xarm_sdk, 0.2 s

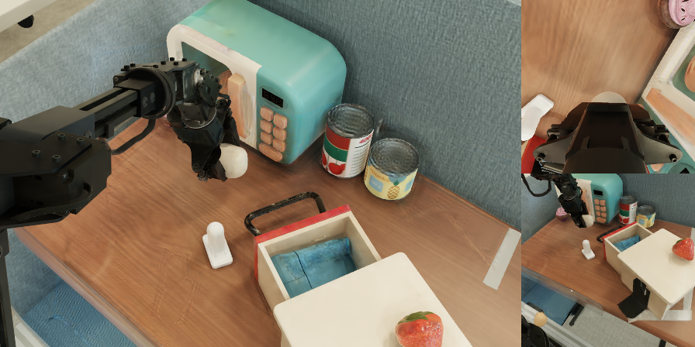R 370 147 62, 25 -5 -97, 89 41 21, 39. Camera 60 -192 600, 47 41 -78, 66 -75 0
arm.set_servo_cartesian([370.2, 147.2, 61.8, 167.7, 8.3, 112.8])
arm.set_gripper_position(684)

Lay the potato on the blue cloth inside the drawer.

arm.set_servo_cartesian([354.5, 87.8, 99.1, 170.8, 4.4, 96.6])
arm.set_gripper_position(0)
